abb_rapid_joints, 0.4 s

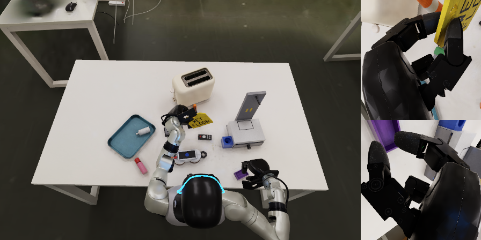R joints 49 -59 -29 -19 -17 -23 23, 158 -259 50, -9 16 -98, 91 42 -1, 17, tips 6 73 129, 4 98 125, -40 45 61. L joints -52 0 -9 12 49 63 -42, 397 3 157, 2 -77 -64, -99 -9 8, 5, tips 0 -83 127, 0 -90 129, -41 -42 56. Camera -120 48 1046, 50 1 -87, 1 -100 0
T_ROB_R: MoveAbsJ [48.8,-59.4,-29.2,-18.8,-17.3,-22.6,22.8], vmax, fine, tool0;
T_ROB_R: g_MoveTo 17.3;
T_ROB_R: Set_thumb [5.7,73.0,129.4];
T_ROB_R: Set_index [4.2,98.0,125.5];
T_ROB_R: Set_middle [-40.2,44.5,60.9];
T_ROB_L: MoveAbsJ [-52.0,-0.1,-9.4,11.6,49.2,62.7,-42.1], vmax, fine, tool0;
T_ROB_L: g_MoveTo 4.8;
T_ROB_L: Set_thumb [-0.4,-82.5,126.5];
T_ROB_L: Set_index [-0.1,-90.4,129.5];
T_ROB_L: Set_middle [-40.8,-41.9,55.7];

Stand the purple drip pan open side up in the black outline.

T_ROB_R: g_MoveTo 15.4;
T_ROB_R: Set_thumb [5.7,73.2,129.3];
T_ROB_R: Set_index [4.3,97.5,125.3];
T_ROB_L: MoveAbsJ [-55.1,-2.8,-7.9,15.7,49.5,65.4,-39.6], vmax, fine, tool0;
T_ROB_L: g_MoveTo 0.0;
T_ROB_L: Set_thumb [-0.5,-82.2,126.6];
T_ROB_L: Set_index [-0.3,-91.0,129.7];
